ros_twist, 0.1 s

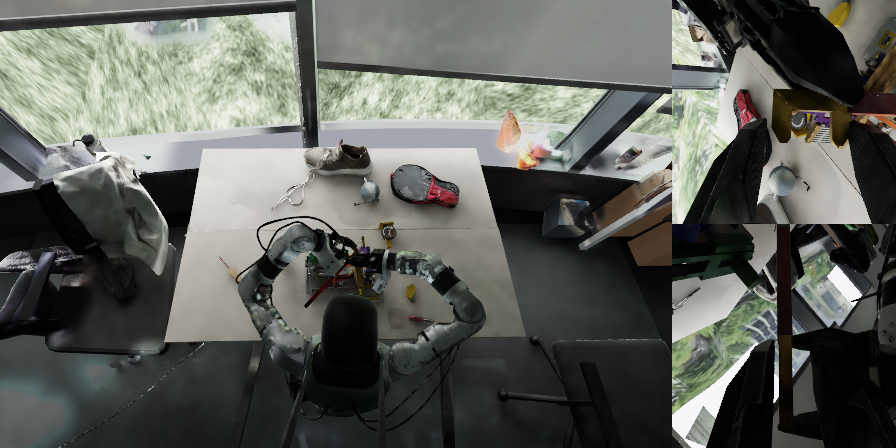R 271 -3 249, 13 92 -38, -66 37 66, 20. L 286 11 263, 14 -76 -63, -43 52 -73, 44. Camera -92 37 1154, 46 1 -89, 7 -100 2

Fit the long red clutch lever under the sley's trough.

right_twist: {linear: {x: 0.000, y: 0.000, z: 0.000}, angular: {x: 0.00, y: 0.00, z: 0.00}}
right_gripper: {position: 0.020}
left_twist: {linear: {x: 0.000, y: 0.000, z: 0.000}, angular: {x: 0.00, y: 0.00, z: 0.00}}
left_gripper: {position: 0.000}
